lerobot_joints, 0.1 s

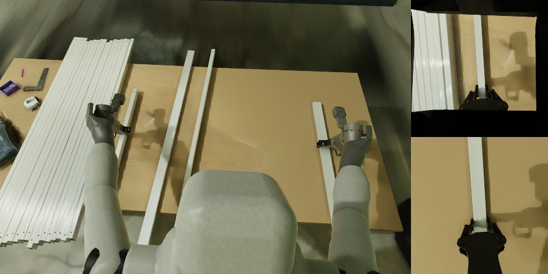R joints 48 22 -4 -31 -10 55 30, 613 -413 18, 41 1 -91, 2 -100 0, 36. L joints -54 26 14 -28 1 57 -30, 599 452 25, 37 1 -93, 2 -100 0, 18. Camera -69 36 1072, 54 5 -84, 9 -100 0
{"right_j1.pos": 48.3, "right_j2.pos": 21.7, "right_j3.pos": -3.6, "right_j4.pos": -31.1, "right_j5.pos": -9.8, "right_j6.pos": 54.8, "right_j7.pos": 29.5, "right_grip.pos": 50, "left_j1.pos": -53.6, "left_j2.pos": 25.6, "left_j3.pos": 13.8, "left_j4.pos": -27.9, "left_j5.pos": 0.5, "left_j6.pos": 56.8, "left_j7.pos": -29.7, "left_grip.pos": 25}

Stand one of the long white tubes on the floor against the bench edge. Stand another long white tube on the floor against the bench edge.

{"right_j1.pos": 48.3, "right_j2.pos": 21.7, "right_j3.pos": -3.6, "right_j4.pos": -31.1, "right_j5.pos": -9.8, "right_j6.pos": 54.8, "right_j7.pos": 29.5, "right_grip.pos": 38, "left_j1.pos": -53.6, "left_j2.pos": 25.7, "left_j3.pos": 13.8, "left_j4.pos": -27.9, "left_j5.pos": 0.5, "left_j6.pos": 56.8, "left_j7.pos": -29.6, "left_grip.pos": 12}
